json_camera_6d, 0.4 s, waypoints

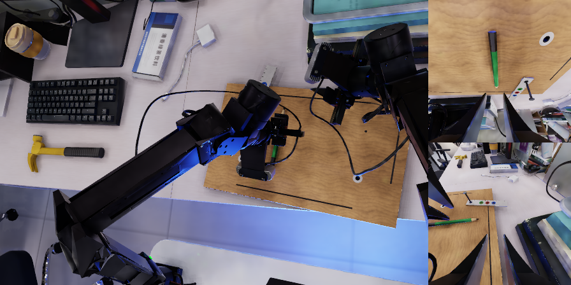R 213 -121 791, -51 -12 85, 34 -94 7, 27. L 121 -38 807, 48 -12 87, -88 -14 46, 29. Camera 830, -42 -23 -88
{"right": {"position": [0.213, -0.121, 0.791], "rotation": [-0.789, -0.324, -0.522, 0.336, -0.939, 0.075], "gripper": 0.027}, "left": {"position": [0.121, -0.038, 0.807], "rotation": [-0.072, 0.983, 0.171, -0.877, -0.144, 0.459], "gripper": 0.029}}

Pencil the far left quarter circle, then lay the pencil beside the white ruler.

{"right": {"position": [0.213, -0.121, 0.791], "rotation": [-0.788, -0.326, -0.522, 0.338, -0.938, 0.075], "gripper": 0.028}, "left": {"position": [0.139, -0.028, 0.846], "rotation": [-0.071, 0.983, 0.172, -0.876, -0.143, 0.460], "gripper": 0.028}}
